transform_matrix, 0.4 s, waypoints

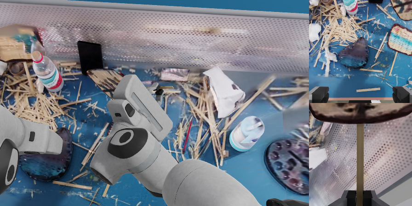R 513 -15 273, 88 -42 -22, 44 56 70, 8. L 327 302 304, 1 -1 -100, 0 -100 1, 78. Camera 144 -29 1252, 32 2 -95, 6 -100 0
right matrix: 0.177 0.442 0.879 0.513 0.715 0.557 -0.424 -0.015 -0.677 0.704 -0.217 0.273; gripper: 0.008
left matrix: 1.000 -0.004 0.009 0.327 -0.004 -1.000 -0.007 0.302 0.009 0.007 -1.000 0.304; gripper: 0.078

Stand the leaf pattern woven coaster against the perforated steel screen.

right matrix: -0.062 0.082 0.995 0.609 0.365 0.929 -0.054 -0.004 -0.929 0.360 -0.088 0.273; gripper: 0.000
